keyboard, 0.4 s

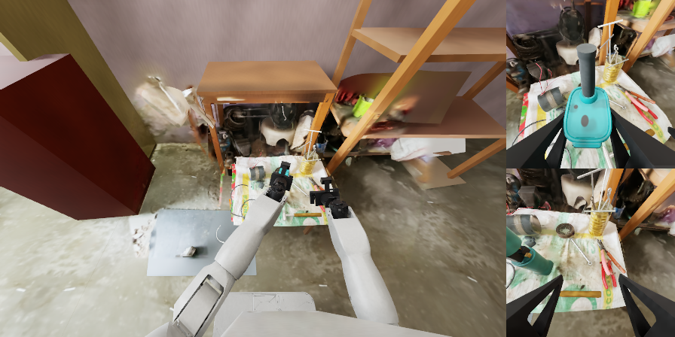R 347 727 432, 5 62 79, 99 -13 3, 89. L 157 679 503, 30 47 83, 94 0 -34, 53. Base. Camera 968, 0 78 63, 100 0 0

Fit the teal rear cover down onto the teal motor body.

L> d1 f19 x8
